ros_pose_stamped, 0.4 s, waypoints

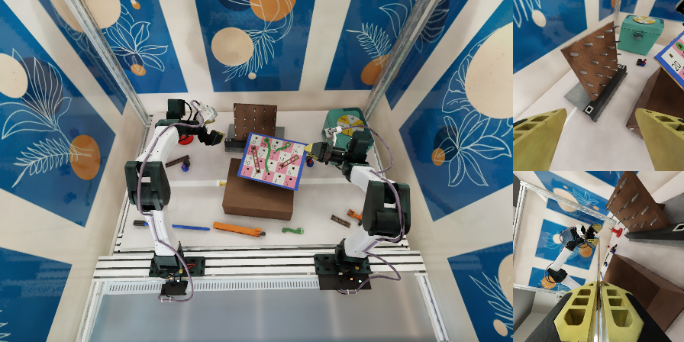R 375 -185 219, 32 94 -8, 30 -18 -94, 3. L 504 161 198, 41 -75 -52, -87 -49 3, 89. Camera -146 7 973, 50 0 -87, -2 -100 -1
right_pose: {position: {x: 0.3753, y: -0.1845, z: 0.2195}, orientation: {x: -0.733, y: -0.009, z: -0.225, w: 0.641}}
right_gripper: {position: 0.0030}
left_pose: {position: {x: 0.5036, y: 0.1607, z: 0.1983}, orientation: {x: 0.755, y: -0.433, z: 0.419, w: 0.259}}
left_gripper: {position: 0.0891}

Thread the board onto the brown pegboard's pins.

right_pose: {position: {x: 0.4237, y: -0.1713, z: 0.2786}, orientation: {x: -0.703, y: -0.147, z: -0.324, w: 0.616}}
right_gripper: {position: 0.0000}
left_pose: {position: {x: 0.5036, y: 0.1607, z: 0.1983}, orientation: {x: 0.756, y: -0.432, z: 0.418, w: 0.259}}
left_gripper: {position: 0.0903}
